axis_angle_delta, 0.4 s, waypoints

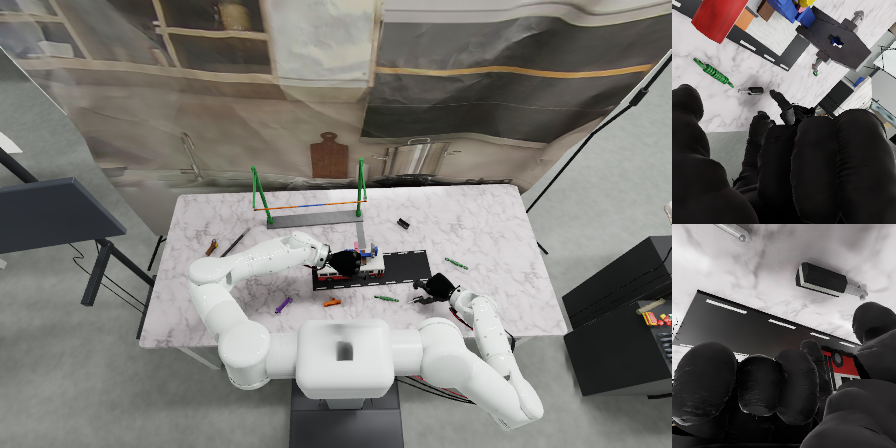R 305 -295 57, -17 60 -78, -97 -22 4, 40, tips -6 -135 202, -12 -174 192, -12 -132 120, 20 -127 119, 24 -145 107. L 359 -58 162, -4 -30 -95, -5 -95 30, 48, tips -25 128 213, -16 181 199, -15 134 118, 3 130 110, 11 131 104. Camera -185 2 1382, 52 1 -85, -2 -100 -2

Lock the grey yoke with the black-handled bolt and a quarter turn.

right position: -0.5 -0.5 -0.5; rotation: -0.99 -0.02 0.14 2.6; gripper: 4.3; thumb: 0.0 0.0 0.0; index: 0.0 0.0 0.0; ring: 0.0 0.0 0.0
left position: 0.0 0.0 0.0; rotation: 0.75 0.04 0.66 0.1; gripper: 5.0; thumb: 0.1 0.0 0.0; index: 0.0 0.0 0.0; ring: 0.0 0.0 0.0
